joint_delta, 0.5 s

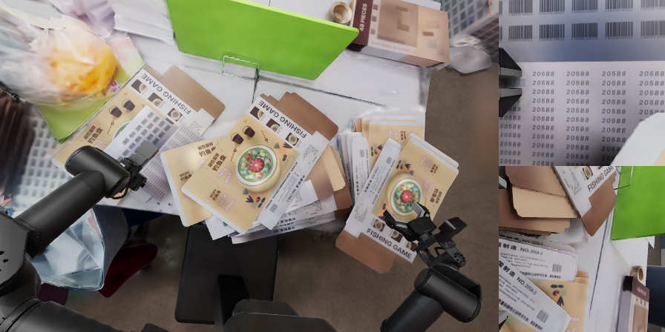R joints 22 -22 -42 -132 -6 55 59, 355 -432 218, 75 32 -58, 36 -93 -4, 107. L joints 94 107 60 -95 76 52 -5, 323 457 22, 0 0 -100, -48 -88 0, 12. Camera 298 197 939, 15 -15 -98, 13 -98 17

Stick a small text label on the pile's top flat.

L500500501500500499501490
